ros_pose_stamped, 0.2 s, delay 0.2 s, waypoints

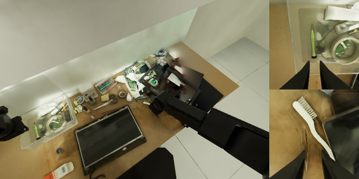R 469 -101 18, 7 3 -100, 60 -80 2, 31. L 337 554 104, 14 7 -99, 54 -84 1, 19. Base. Camera 217 26 694, 50 0 -86, 0 -100 0
right_pose: {position: {x: 0.4686, y: -0.1010, z: 0.0178}, orientation: {x: -0.947, y: -0.319, z: -0.039, w: 0.002}}
right_gripper: {position: 0.0309}
left_pose: {position: {x: 0.3370, y: 0.5536, z: 0.1042}, orientation: {x: -0.957, y: -0.281, z: -0.076, w: 0.016}}
left_gripper: {position: 0.0189}
base: {forward: 0.0000, left: 0.0000, turn_left: 0.000}

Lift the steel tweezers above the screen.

right_pose: {position: {x: 0.4670, y: -0.0937, z: 0.0165}, orientation: {x: -0.947, y: -0.320, z: -0.036, w: 0.010}}
right_gripper: {position: 0.0319}
left_pose: {position: {x: 0.3315, y: 0.5541, z: 0.1033}, orientation: {x: -0.957, y: -0.281, z: -0.076, w: 0.016}}
left_gripper: {position: 0.0214}
